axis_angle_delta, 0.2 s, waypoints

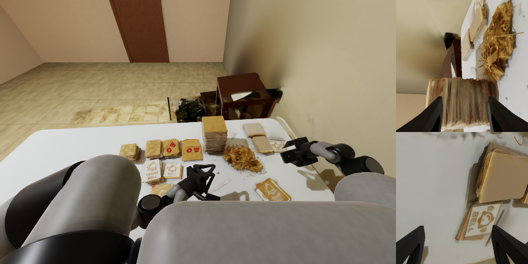R 425 -340 84, 42 18 -89, 84 28 46, 60. L 315 9 136, 63 -75 -20, -31 0 -95, 39. Base. Camera 66 59 603, 69 0 -72, 0 -100 0

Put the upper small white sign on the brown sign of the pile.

right position: 2.6 -0.8 -0.4; rotation: -0.29 0.86 -0.42 7.5; gripper: 6.0
left position: 0.0 0.0 0.0; rotation: 0.46 -0.77 -0.45 0.1; gripper: 4.0
base: 0.0 0.0 0.0
